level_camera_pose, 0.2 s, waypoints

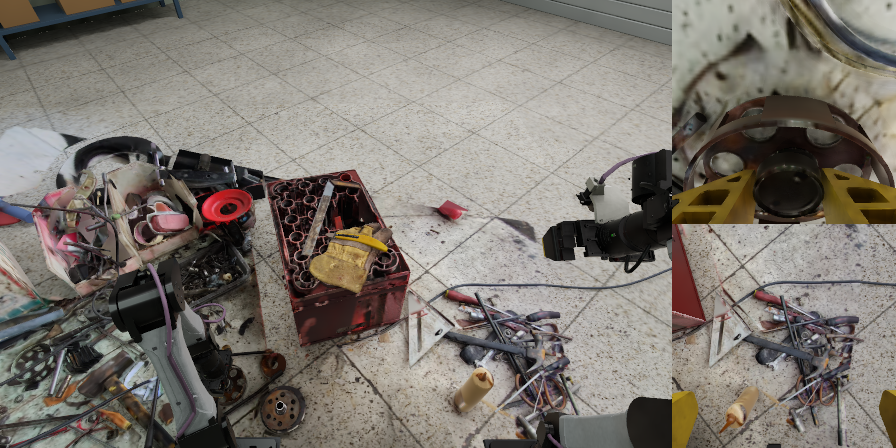R 433 518 406, 0 88 48, 100 0 0, 94. L -321 979 330, 1 100 -2, 9 1 100, 32. Camera 1007, -1 74 67, 100 2 0
R608630351500588548600500500094 L420745333501600498509501600032

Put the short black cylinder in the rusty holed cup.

L420745333501600498509501600045
